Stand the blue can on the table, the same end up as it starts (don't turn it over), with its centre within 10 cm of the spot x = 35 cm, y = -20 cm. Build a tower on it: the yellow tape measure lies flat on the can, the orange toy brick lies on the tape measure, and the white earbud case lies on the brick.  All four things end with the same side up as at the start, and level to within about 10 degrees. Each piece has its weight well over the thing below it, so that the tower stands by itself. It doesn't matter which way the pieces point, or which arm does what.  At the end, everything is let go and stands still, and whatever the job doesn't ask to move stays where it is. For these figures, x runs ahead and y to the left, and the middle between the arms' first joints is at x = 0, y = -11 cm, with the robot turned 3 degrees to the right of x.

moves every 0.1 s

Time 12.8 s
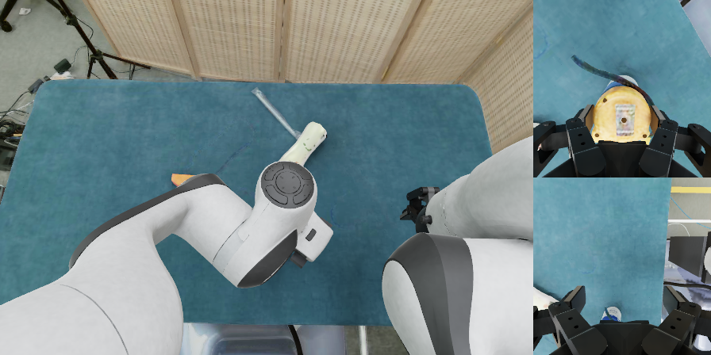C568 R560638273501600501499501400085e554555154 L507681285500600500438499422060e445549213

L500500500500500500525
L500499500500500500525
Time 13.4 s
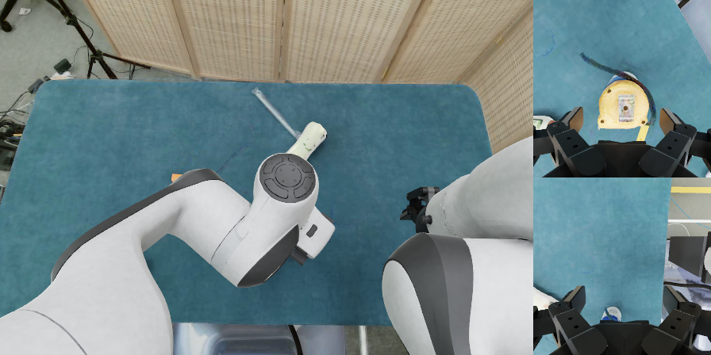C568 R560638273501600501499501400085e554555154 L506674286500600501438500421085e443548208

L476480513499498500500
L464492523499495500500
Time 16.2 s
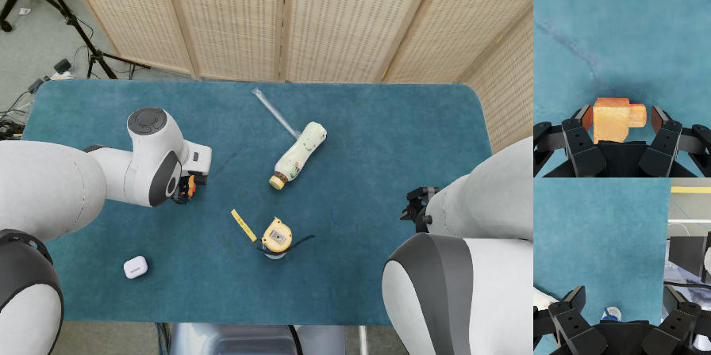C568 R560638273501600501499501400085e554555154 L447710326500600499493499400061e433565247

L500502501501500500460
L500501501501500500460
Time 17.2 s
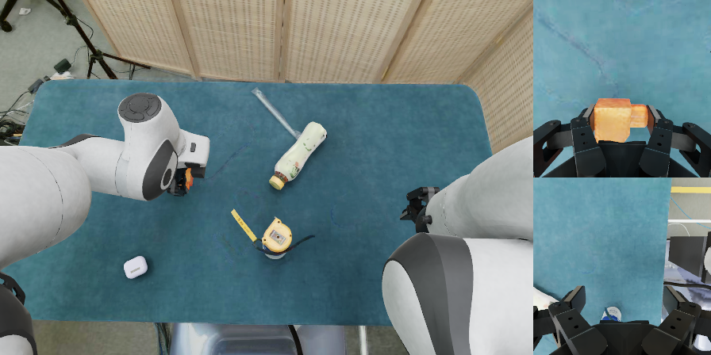C568 R560638273501600501499501400085e554555154 L448695326500600500493500400053e433558237

L527444479
L543452468
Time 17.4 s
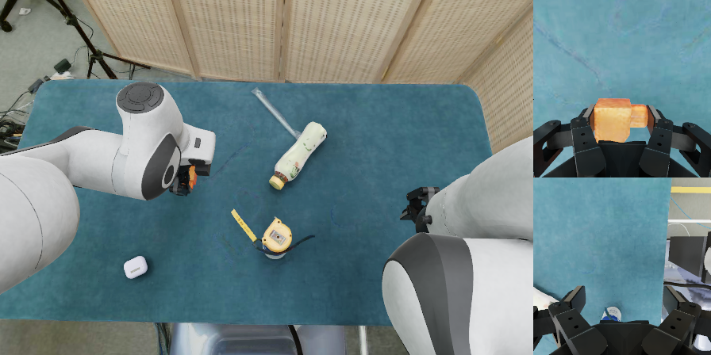C568 R560638273501600501499501400085e554555154 L453686323500600500493500400053e434554230

L548457465
L551466462
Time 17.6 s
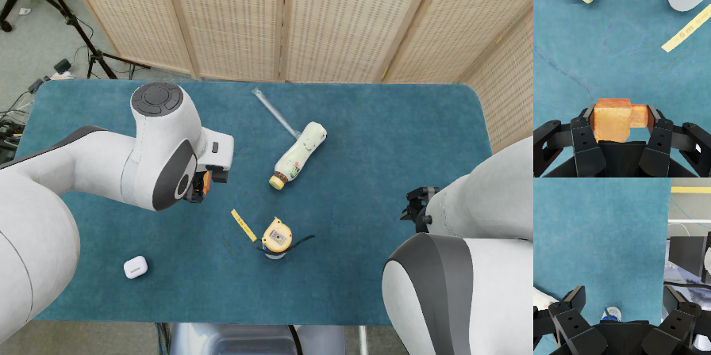C568 R560638273501600501499501400085e554555154 L466675314500600500493500400053e437550218

L552470462
L554474460
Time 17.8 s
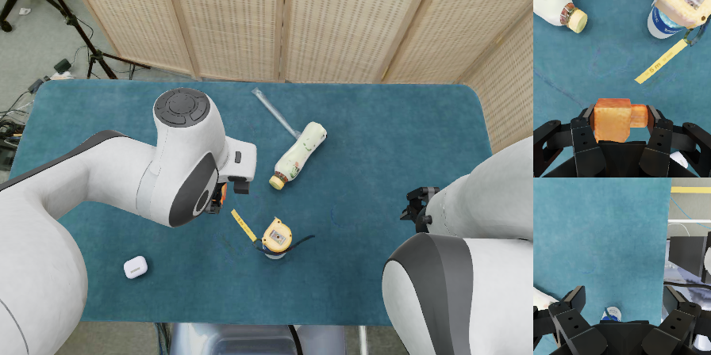C568 R560638273501600501499501400085e554555154 L474671308500600500493500400053e438548212

L555476459
L553482460
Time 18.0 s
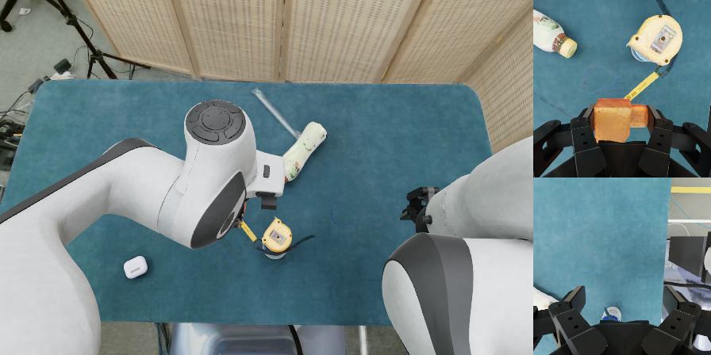C568 R560638273501600501499501400085e554555154 L488665297500600500493500400053e439547204

L552486462
L543492469
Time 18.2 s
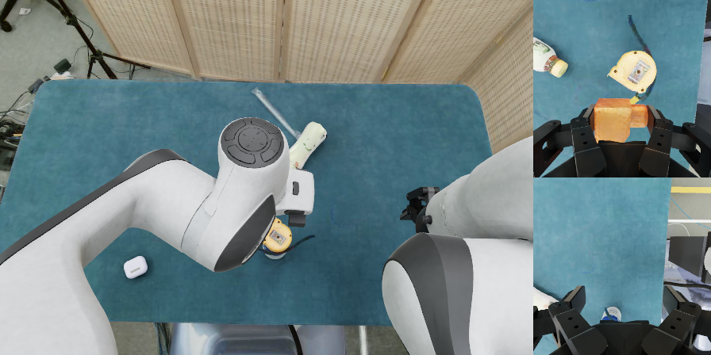C568 R560638273501600501499501400085e554555154 L499662290500600500493500400053e440546200

L535495475
L521501485
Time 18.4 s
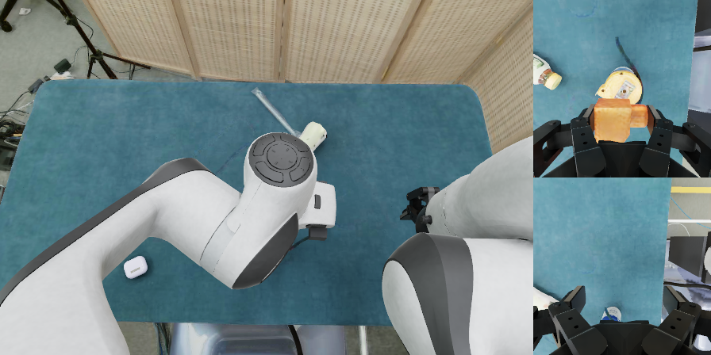C568 R560638273501600501499501400085e554555154 L505662285500600500493500400053e441546199

L514505491
L506505497
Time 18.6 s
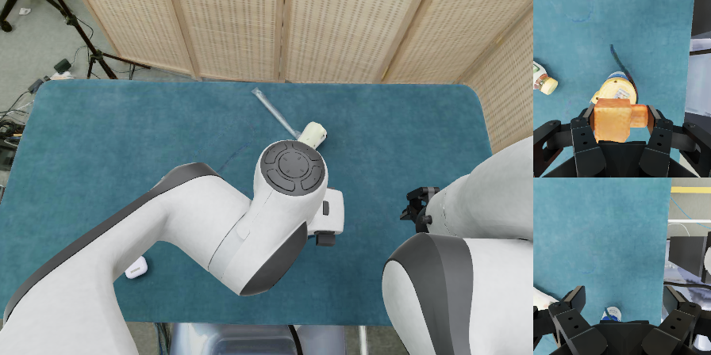C568 R560638273501600501499501400085e554555154 L507663283500600500493500400053e441547199

L502502500
hold
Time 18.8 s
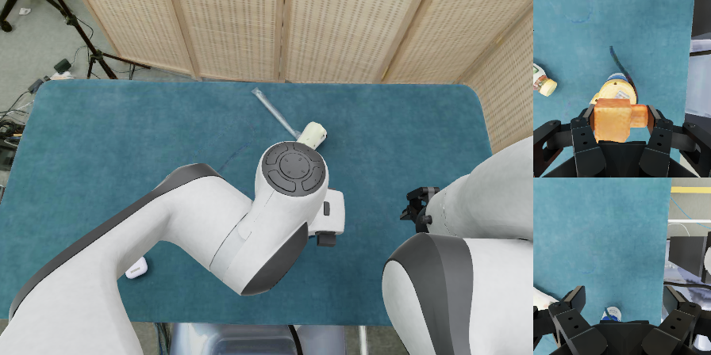C568 R560638273501600501499501400085e554555154 L508663283500600500493500400053e442547200

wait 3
L501505500
L503511500
L505519501
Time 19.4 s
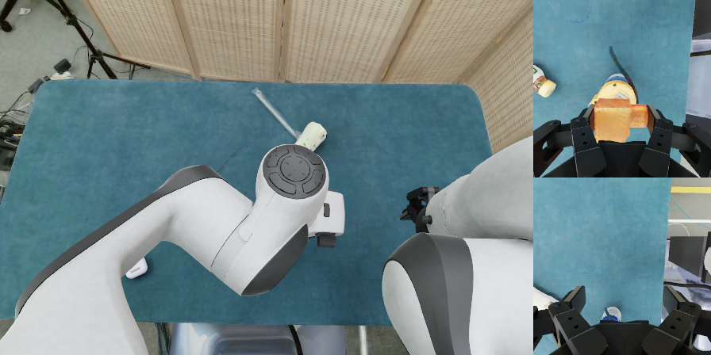C568 R560638273501600501499501400085e554555154 L508666283500600500493500400053e442547202

L505522502
L503518502
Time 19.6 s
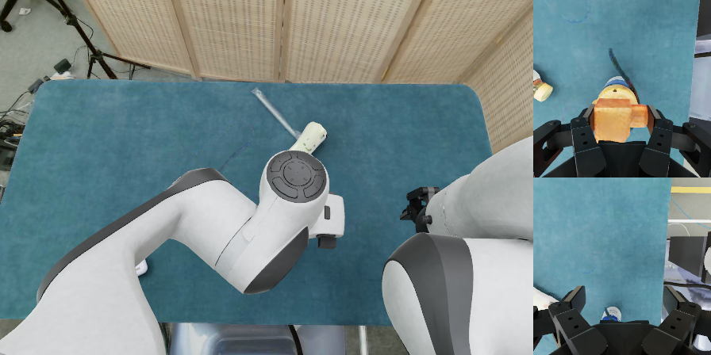C568 R560638273501600501499501400085e554555154 L509670283500600500493500400053e443547205

L501513501
L500508500
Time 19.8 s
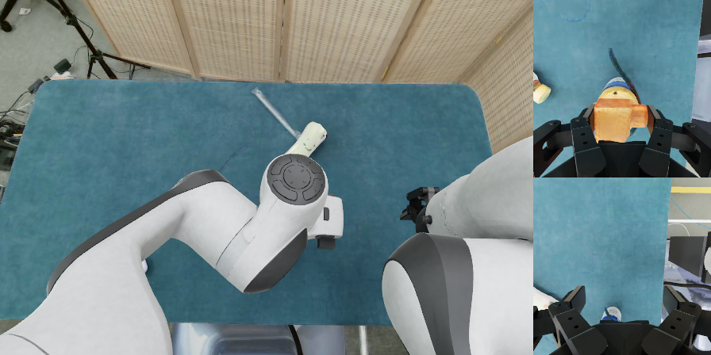C568 R560638273501600501499501400085e554555154 L509672284500600500493500400053e444548206

L500507500
L501504500
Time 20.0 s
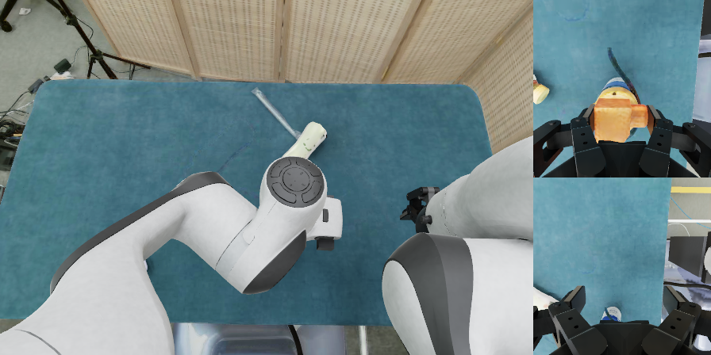C568 R560638273501600501499501400085e554555154 L509673283500600500493500400053e444548207

hold
hold
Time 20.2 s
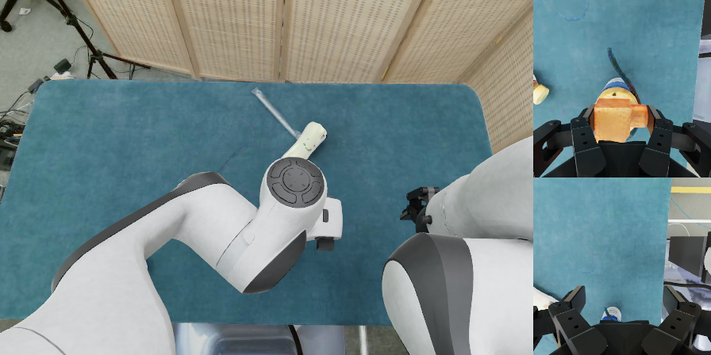C568 R560638273501600501499501400085e554555154 L509673283500600500493500400053e444548207

hold
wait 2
L500500501500500500531
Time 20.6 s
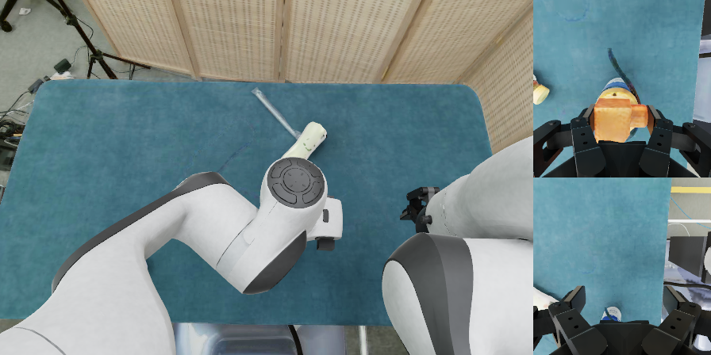C568 R560638273501600501499501400085e554555154 L509673284500600500493500400053e444548207

L500500501500500500531
L500492500499500500531
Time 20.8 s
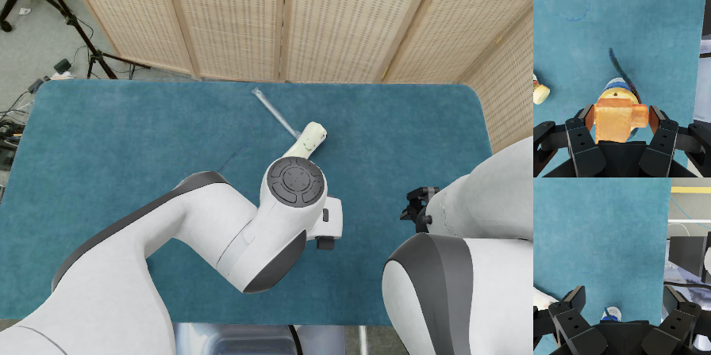C568 R560638273501600501499501400085e554555154 L509673284500600500493500400065e444548207

L500485499499500500524
L499470499500500500515
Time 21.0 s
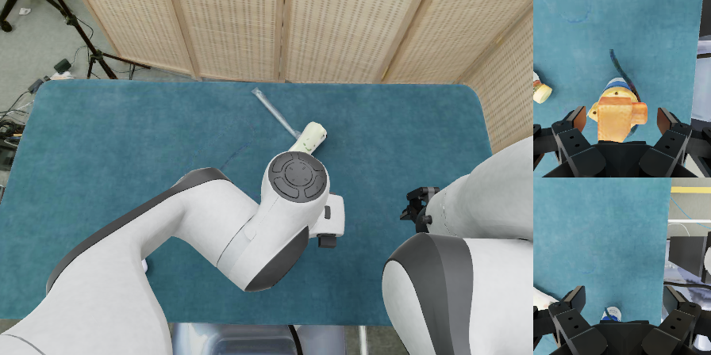C568 R560638273501600501499501400085e554555154 L509669284500600500493500400082e443547205

L498462499500500500506
L484470496
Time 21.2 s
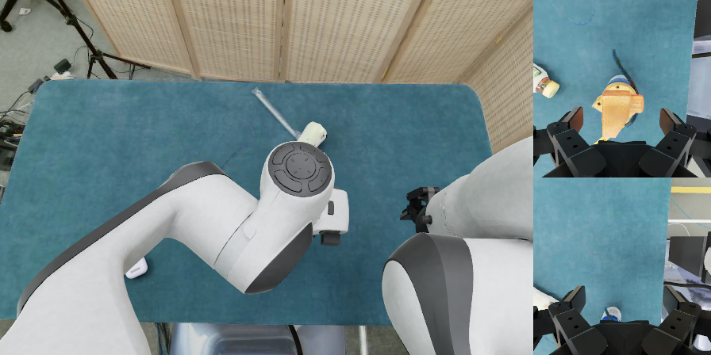C568 R560638273501600501499501400085e554555154 L508662284500600500493500400085e442547200

L471483495499499501500
L450503493499497501500
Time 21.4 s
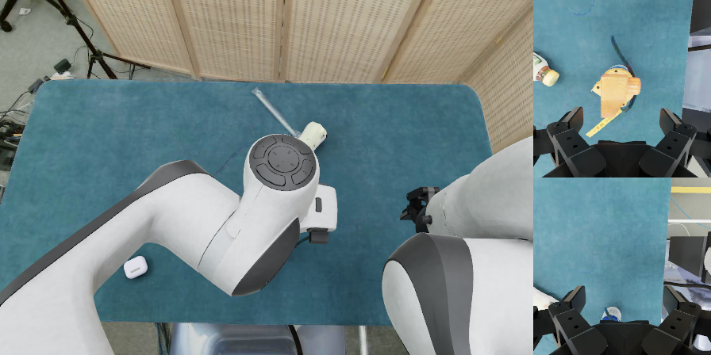C568 R560638273501600501499501400085e554555154 L501660283498600500495500400085e440546195

L441510491500495501500
L434518490500493502500
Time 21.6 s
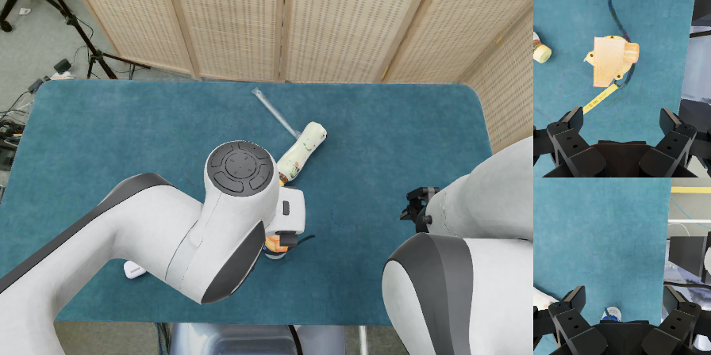C568 R560638273501600501499501400085e554555154 L488663282497600499500499400085e438546189

L435522490501492502500
L437527491500491503500
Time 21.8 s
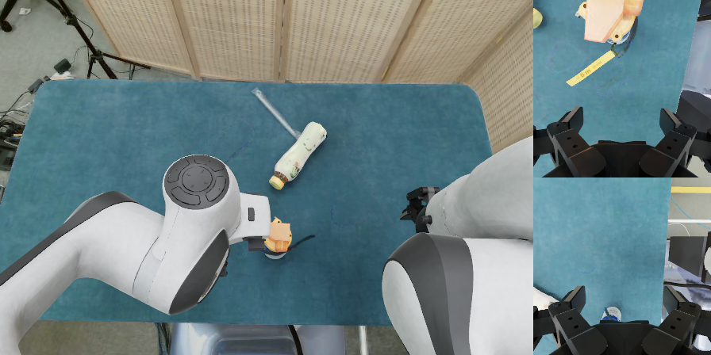C568 R560638273501600501499501400085e554555154 L474668280495600499506499400085e436546186

L437529492500490504500
L437530493500489504500
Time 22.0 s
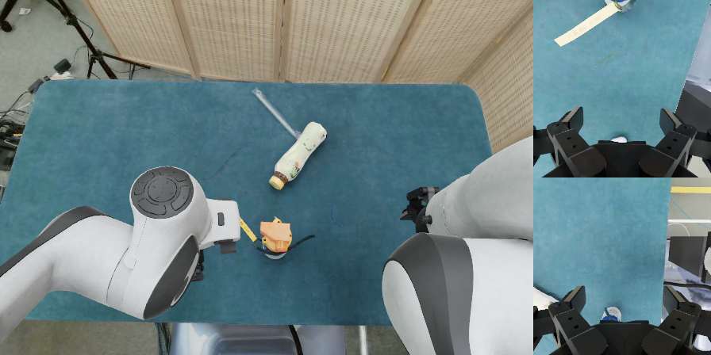C568 R560638273501600501499501400085e554555154 L461674278492600498514499401084e436546185

L439531493500488504500
L439533493499489504500
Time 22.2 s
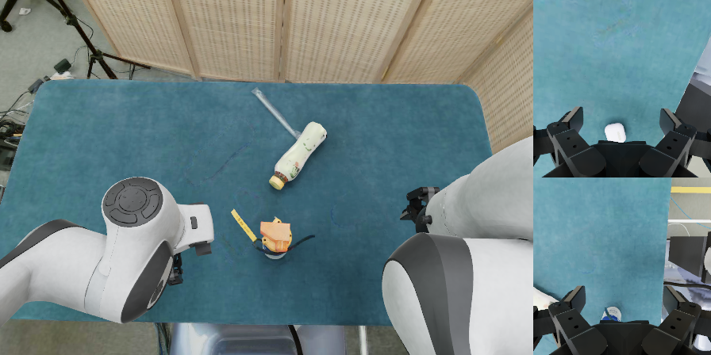C568 R560638273501600501499501400085e554555154 L448680277489599496523499403084e436546187

L440535493499489505500
L444536495499489504500
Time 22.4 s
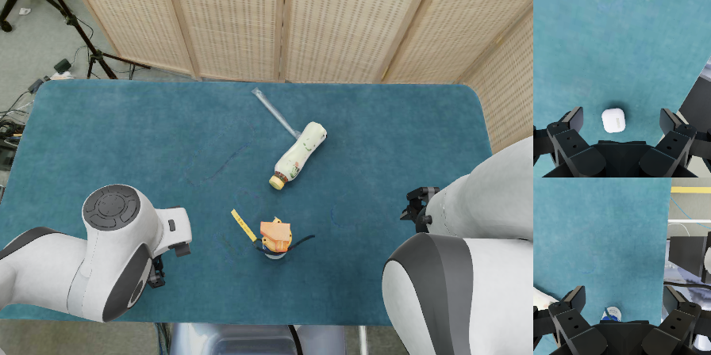C568 R560638273501600501499501400085e554555154 L439686276487599495530499404084e436546192

L448536494499490504500
L460532496499492503500
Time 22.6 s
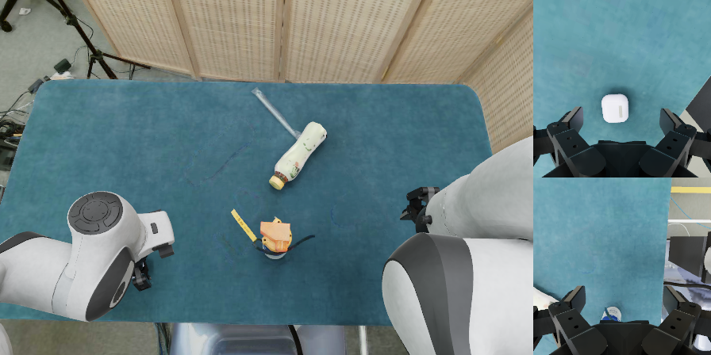C568 R560638273501600501499501400085e554555154 L426695274484598492538499408084e434546202

L469528498500493503500
L483520500500495502500
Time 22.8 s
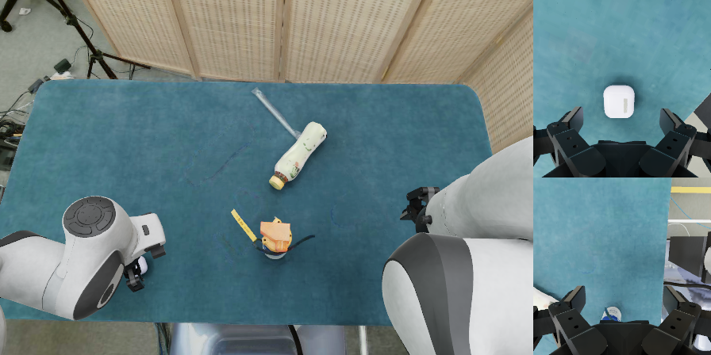C568 R560638273501600501499501400085e554555154 L421699273483598491542499409084e431547208

L490515500500497501500
L497507501
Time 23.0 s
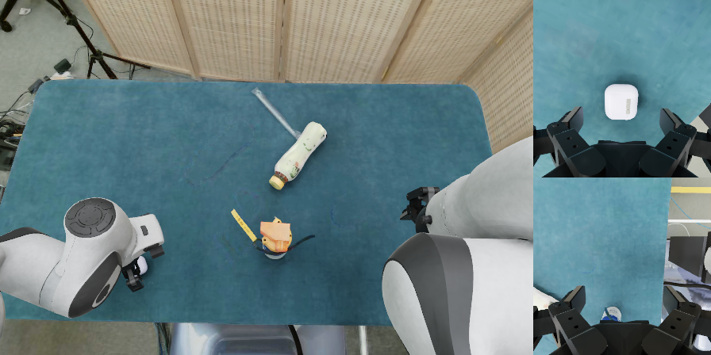C568 R560638273501600501499501400085e554555154 L419703273483598491544499410084e429548213

L498501500
hold
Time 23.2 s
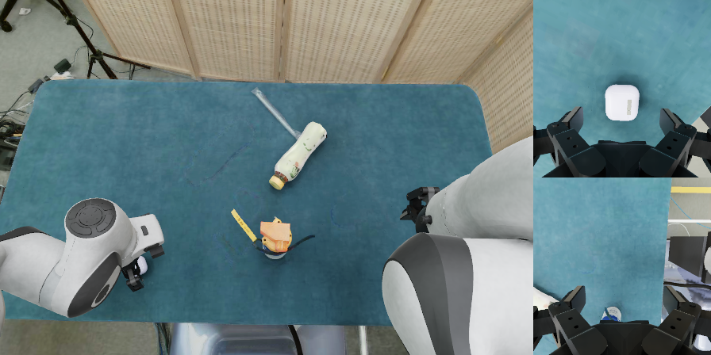C568 R560638273501600501499501400085e554555154 L419703274483598491544499410084e428548214

hold
hold
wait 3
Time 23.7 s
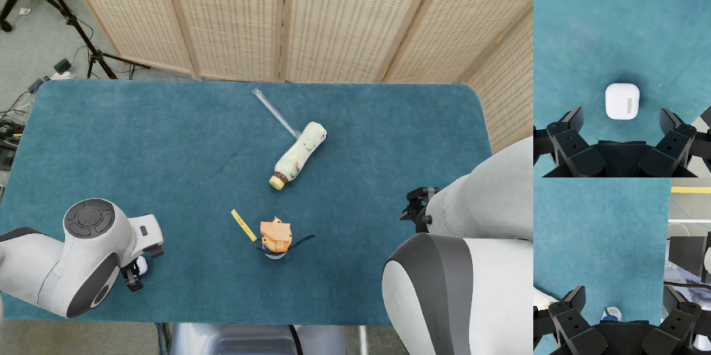C568 R560638273501600501499501400085e554555154 L419703274483598491544500410084e429548214

hold
hold
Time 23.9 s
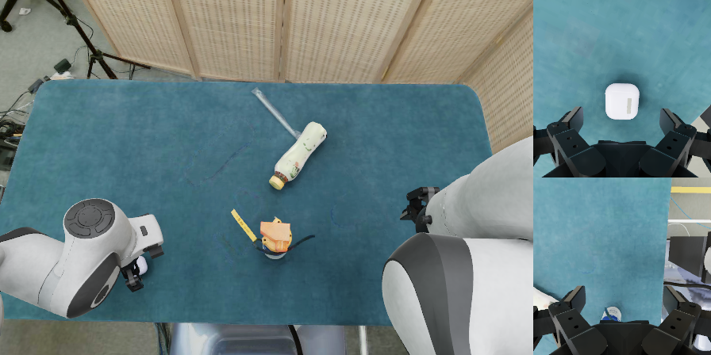C568 R560638273501600501499501400085e554555154 L419703273483598491544500410084e429548214

L499507499500501500483
L497514498500501500483
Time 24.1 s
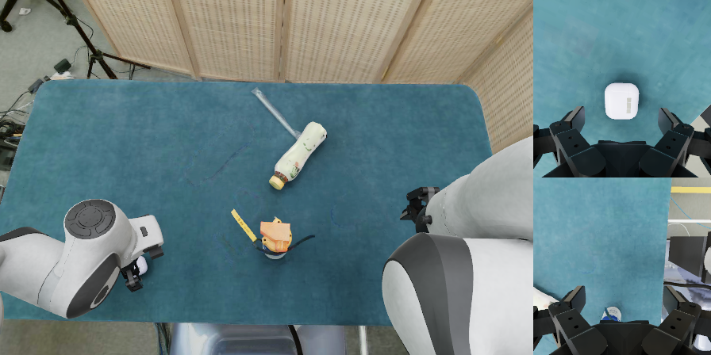C568 R560638273501600501499501400085e554555154 L418704273482598491544499410076e428548215

L497519499500500500486
L496518501
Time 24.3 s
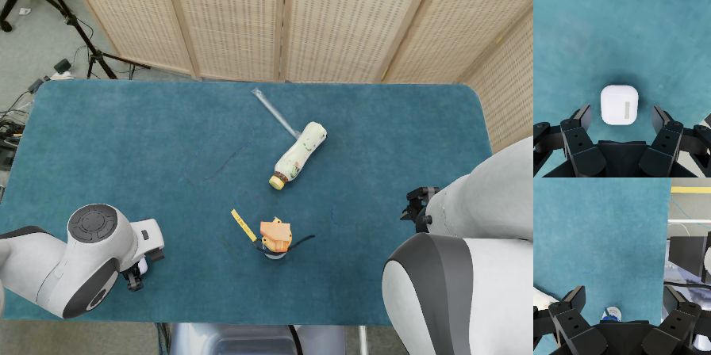C568 R560638273501600501499501400085e554555154 L418708272482598490544499410067e425550220

L498512502500500500460
L499509501500500500460
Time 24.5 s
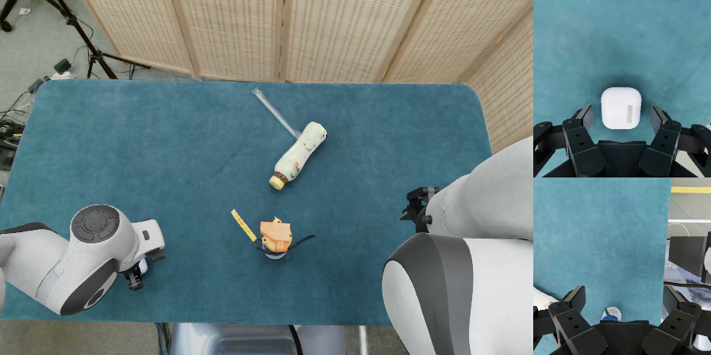C568 R560638273501600501499501400085e554555154 L417710272482598490544499410059e424551222

L500505501501500500460
L500502502501500500460
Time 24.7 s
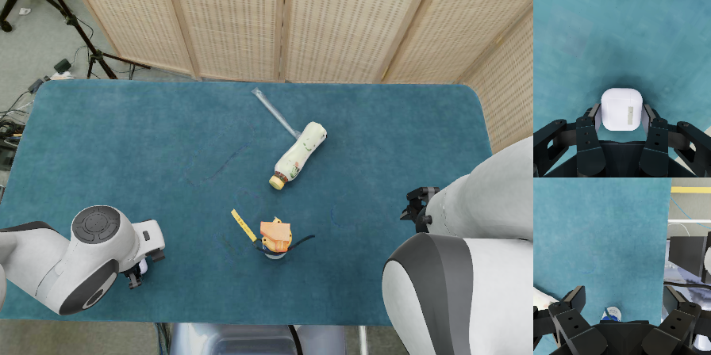C568 R560638273501600501499501400085e554555154 L417711273482598491544499410043e423551223

L501501501500500500460
L501501501500500500460
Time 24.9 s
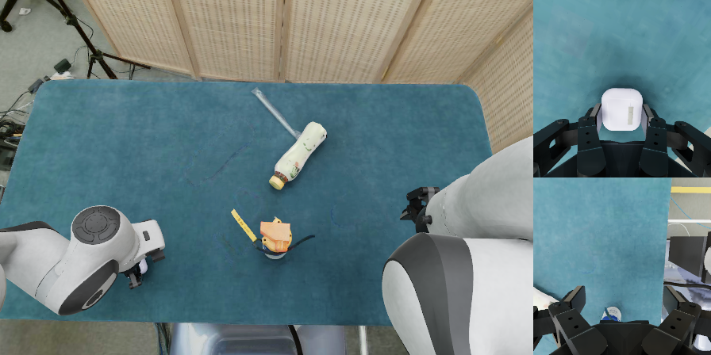C568 R560638273501600501499501400085e554555154 L417711273482598491544499410042e423551223

L501501501500500500460
L501501501500500500460
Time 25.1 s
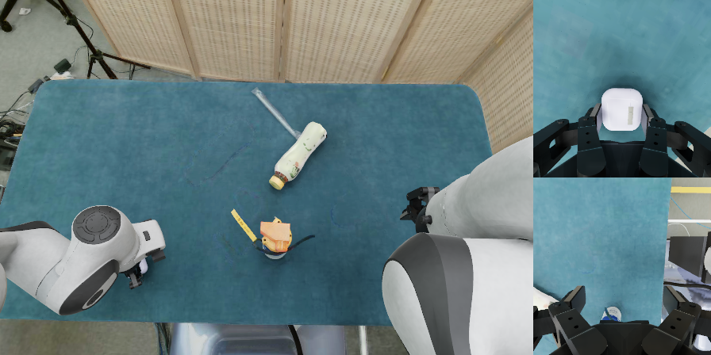C568 R560638273501600501499501400085e554555154 L417711273482598491544499410042e423551223

hold
L501494500
L501486501
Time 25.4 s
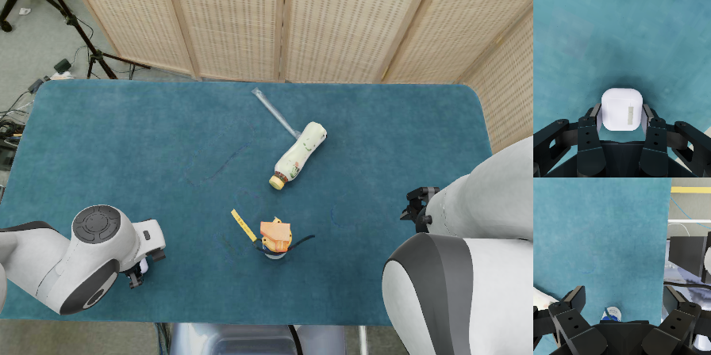C568 R560638273501600501499501400085e554555154 L417711273482598491544499410042e424551223

L511469501
L521458501
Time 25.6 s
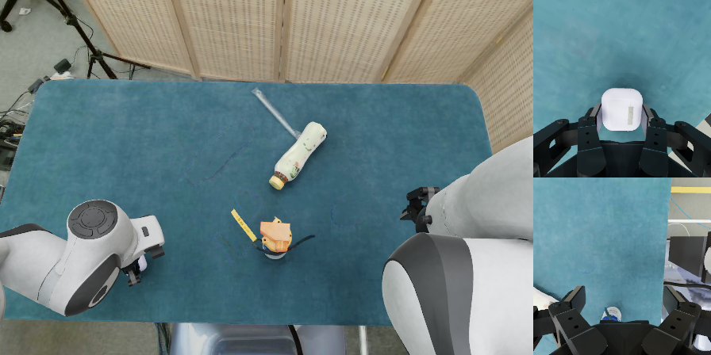C568 R560638273501600501499501400085e554555154 L420703274482598491544500410042e429548214

L539453502
L549453505
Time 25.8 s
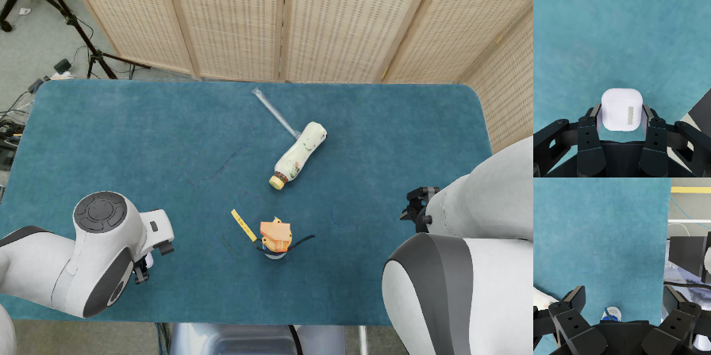C568 R560638273501600501499501400085e554555154 L428693275482598491543500410042e435546202

L555456507
L555458507
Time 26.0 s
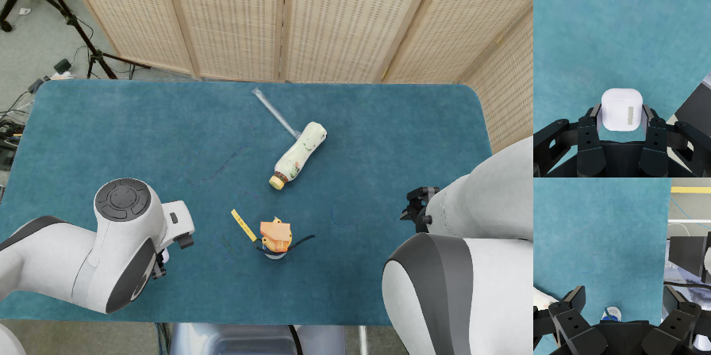C568 R560638273501600501499501400085e554555154 L440684276482598491543500410042e438546193

L556462507
L558464507
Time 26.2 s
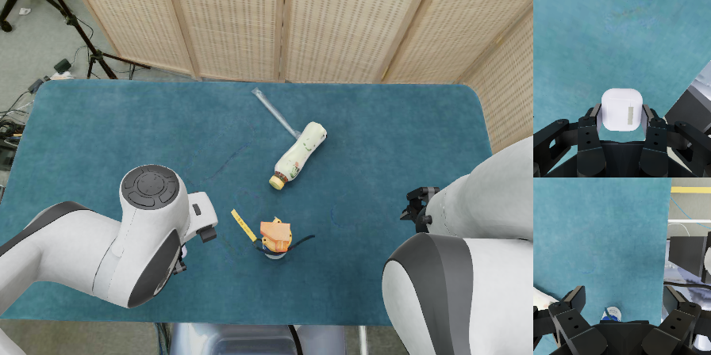C568 R560638273501600501499501400085e554555154 L452677278482598491543500410042e439546189

L559465508
L559466508
